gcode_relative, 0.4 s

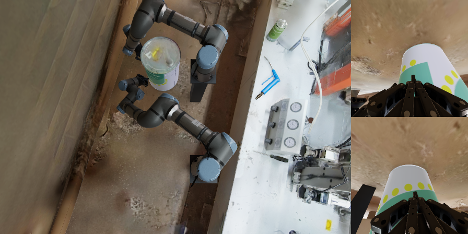R -412 405 -438, 46 45 -76, -67 74 3, 0. L -427 552 -425, 39 -53 -75, 78 62 -2, 0. Camera -165 -284 1435, 0 20 -98, 100 2 0

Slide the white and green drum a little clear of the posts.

T1 G91 G1 X4.0 Y0.4 Z1.0 A0.0 B-0.4 C-0.7 S0.0
T2 G91 G1 X4.0 Y0.6 Z0.8
